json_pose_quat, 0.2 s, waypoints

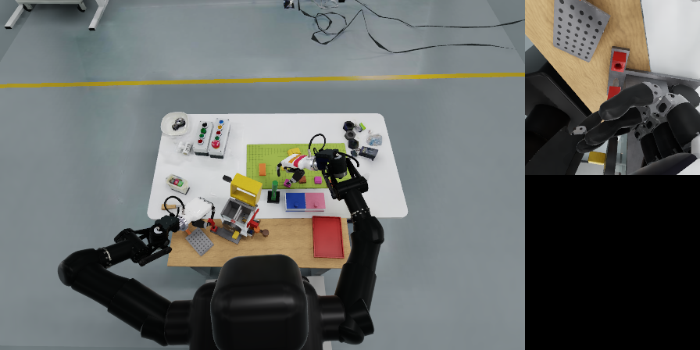R 495 -110 204, -50 57 -65, 75 66 1, 39, tips -71 107 181, -80 174 201, -69 120 145, -87 120 134, -108 124 126. L 346 184 123, -27 -46 -85, 93 -33 -12, 15, tips -1 145 169, 5 186 182, 17 143 132, 32 153 122, 53 161 116. Camera 17 -17 1193, 45 -1 -89, -1 -100 0
{"right": {"position": [0.495, -0.110, 0.204], "rotation": [0.380, -0.374, -0.828, -0.175], "gripper": 0.039, "thumb": [-0.071, 0.107, 0.181], "index": [-0.080, 0.174, 0.201], "middle": [-0.069, 0.120, 0.145], "ring": [-0.087, 0.120, 0.134], "little": [-0.108, 0.124, 0.126]}, "left": {"position": [0.346, 0.184, 0.123], "rotation": [0.108, 0.776, 0.567, -0.256], "gripper": 0.015, "thumb": [-0.001, 0.145, 0.169], "index": [0.005, 0.186, 0.182], "middle": [0.017, 0.143, 0.132], "ring": [0.032, 0.153, 0.122], "little": [0.053, 0.161, 0.116]}}

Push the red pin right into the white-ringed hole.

{"right": {"position": [0.496, -0.111, 0.203], "rotation": [0.379, -0.375, -0.828, -0.175], "gripper": 0.038, "thumb": [-0.072, 0.106, 0.181], "index": [-0.080, 0.175, 0.201]}, "left": {"position": [0.351, 0.192, 0.135], "rotation": [0.144, 0.697, 0.620, -0.329], "gripper": 0.005}}
